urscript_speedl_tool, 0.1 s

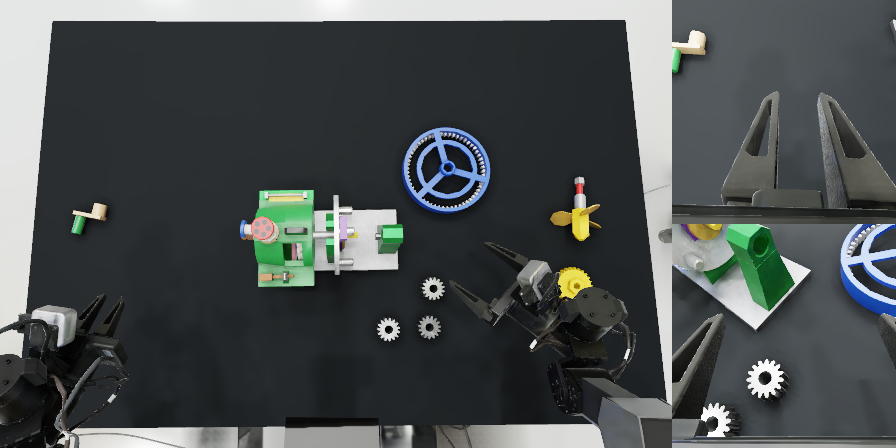R 222 725 30, -69 36 63, 71 23 66, 90. L -337 663 -28, 12 61 78, 99 0 -16, 21. Camera 853, 0 99 14, 100 0 0

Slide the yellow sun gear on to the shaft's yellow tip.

speedl(in_tool([-0.061, 0.062, -0.079, -0.41, -0.16, 0.21]), a=5) # right
rq_move(9) # right
speedl(in_tool([0.000, 0.000, 0.000, 0.00, 0.00, 0.00]), a=5) # left
rq_move(197) # left
